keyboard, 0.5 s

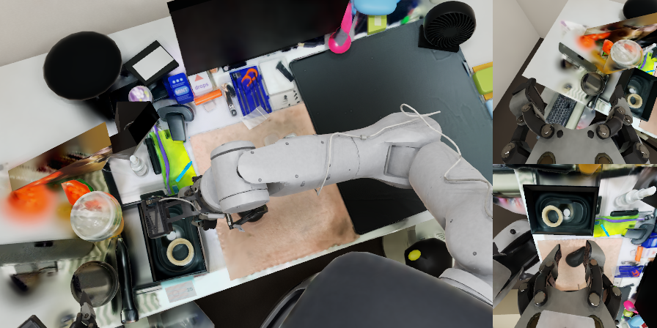R -103 1003 162, -38 92 -6, -26 -4 96, 43. L -335 931 -43, -57 57 59, 73 2 68, 121. Camera 1162, 0 97 25, 100 0 0

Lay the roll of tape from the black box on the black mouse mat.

R> a22 f25 s38 k1 q10 l7 x20
